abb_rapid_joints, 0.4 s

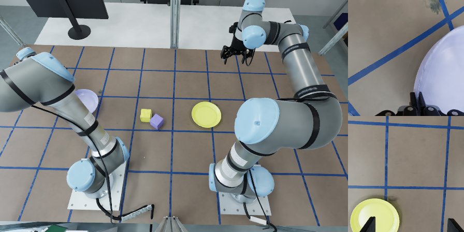R joints 85 -82 85 -95 -94 -6, 576 -309 308, -2 -7 -100, 1 -100 7, 88. L joints -45 -118 -92 -81 84 75, 493 642 77, -19 -34 -92, -46 -80 39, 5. Camera -113 1 996, 47 -1 -88, 2 -100 2
T_ROB_R: MoveAbsJ [84.9,-82.1,84.5,-94.9,-94.0,-5.7], vmax, fine, tool0;
T_ROB_R: g_MoveTo 87.6;
T_ROB_L: MoveAbsJ [-44.5,-117.8,-92.4,-80.7,83.9,75.2], vmax, fine, tool0;
T_ROB_L: g_MoveTo 5.1;

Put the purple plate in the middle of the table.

T_ROB_L: MoveAbsJ [-57.7,-120.6,-88.7,-81.8,81.5,69.6], vmax, fine, tool0;
T_ROB_L: g_MoveTo 0.0;
